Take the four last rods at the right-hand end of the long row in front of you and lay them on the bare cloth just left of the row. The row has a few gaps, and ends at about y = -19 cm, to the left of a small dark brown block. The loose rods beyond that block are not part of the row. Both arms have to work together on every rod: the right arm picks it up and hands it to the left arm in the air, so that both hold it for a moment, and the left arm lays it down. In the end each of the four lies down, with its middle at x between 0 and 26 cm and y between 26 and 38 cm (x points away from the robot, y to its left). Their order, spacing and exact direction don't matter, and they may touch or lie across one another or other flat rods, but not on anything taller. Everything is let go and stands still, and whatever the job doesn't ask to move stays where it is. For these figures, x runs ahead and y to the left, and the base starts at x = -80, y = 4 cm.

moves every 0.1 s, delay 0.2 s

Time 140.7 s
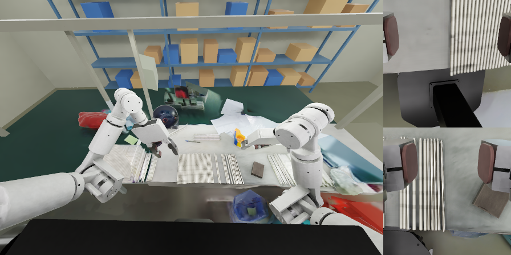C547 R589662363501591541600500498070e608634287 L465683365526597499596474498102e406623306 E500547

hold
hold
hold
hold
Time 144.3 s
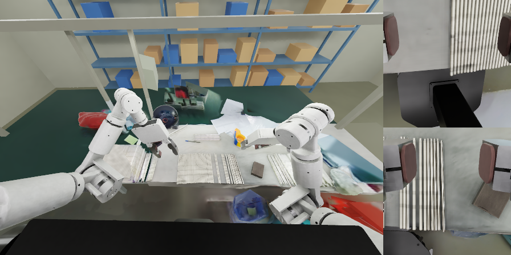C547 R589662363501591541600500498070e608634287 L465683365526597499596474498102e406623306 E500547

hold
hold
hold
hold
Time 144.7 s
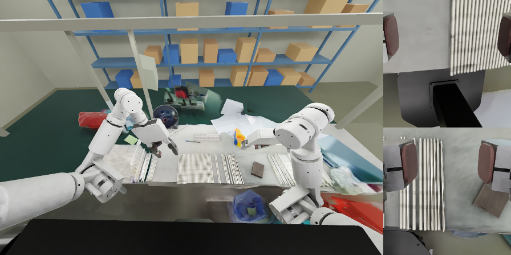C547 R589662363501591541600500498069e608634287 L465683365526597499596474498102e406623306 E500547

hold
hold
hold
hold
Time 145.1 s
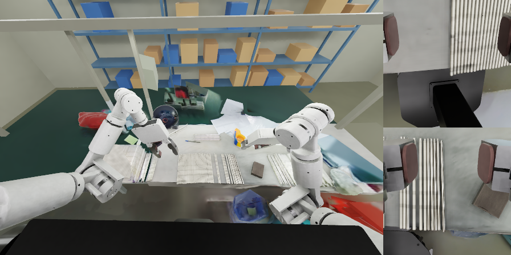C547 R589662363501591541600500498070e608634287 L465683365526597499596474498102e406623306 E500547

hold
hold
hold
hold
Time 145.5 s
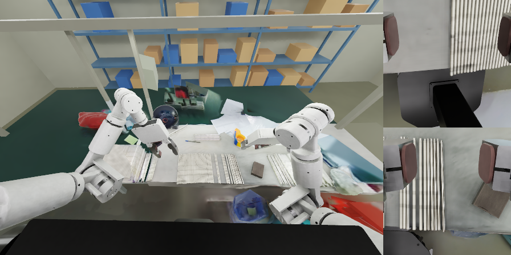C547 R589662363501591541600500498071e608634287 L465683365526597499596474498102e406623306 E500547

hold
hold
R498503502e501500499
R496511510500499500500e504502497
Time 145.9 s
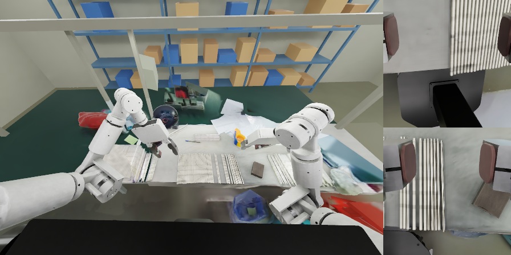C547 R589662363501591541600500498071e608634287 L465683365526597499596474498102e406623306 E500547

R494522520e507504493
R493534526499498500500e509507490
R494544530e511508487
R497553530499499500500e513509485
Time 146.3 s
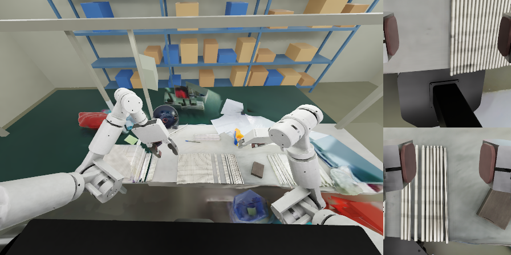C547 R587666368500591541600501499071e609635286 L465683365526597499596474498102e406623306 E500547

R500560528499498500500e514509483
R504562524e514508483
R507560518499499499500e513507484
R509553512e511506486
